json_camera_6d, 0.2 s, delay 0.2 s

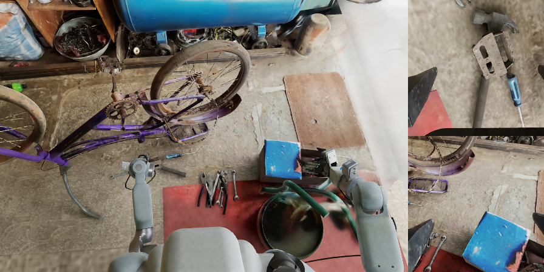R 428 71 1100, -35 -42 84, 90 -39 18, 101. L -323 173 1438, -14 11 98, 13 -98 13, 101. Camera 1555, 0 -40 -92
{"right": {"position": [0.428, 0.071, 1.100], "rotation": [-0.253, -0.818, -0.517, 0.901, -0.394, 0.183], "gripper": 0.101}, "left": {"position": [-0.323, 0.173, 1.438], "rotation": [-0.981, -0.147, -0.126, 0.131, -0.983, 0.127], "gripper": 0.101}}

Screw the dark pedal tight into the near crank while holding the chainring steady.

{"right": {"position": [0.428, 0.071, 1.100], "rotation": [-0.253, -0.818, -0.517, 0.901, -0.394, 0.183], "gripper": 0.101}, "left": {"position": [-0.319, 0.147, 1.515], "rotation": [-0.961, 0.250, -0.114, -0.273, -0.922, 0.276], "gripper": 0.101}}
